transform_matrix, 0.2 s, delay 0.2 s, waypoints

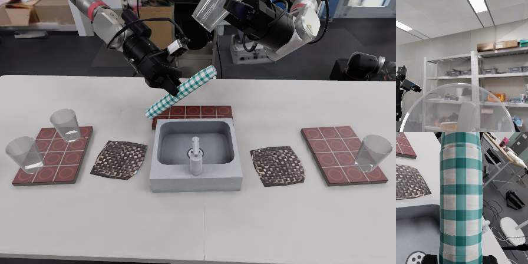R 239 -33 192, 68 66 -32, 70 -45 55, 32. L 252 66 425, 38 -78 50, -90 -44 -1, 66. Camera 811 32 600, -72 -1 -69, -2 100 0
right matrix: -0.222 0.702 0.677 0.239 0.593 -0.454 0.665 -0.033 0.774 0.549 -0.316 0.192; gripper: 0.032
left matrix: -0.227 -0.896 0.381 0.252 0.447 -0.444 -0.777 0.066 0.865 -0.006 0.501 0.425; gripper: 0.066

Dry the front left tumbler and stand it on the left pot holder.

right matrix: -0.154 0.884 0.441 0.124 0.702 -0.216 0.679 -0.001 0.695 0.414 -0.587 0.136; gripper: 0.000
left matrix: -0.220 -0.897 0.384 0.252 0.447 -0.443 -0.777 0.066 0.867 0.001 0.498 0.425; gripper: 0.024
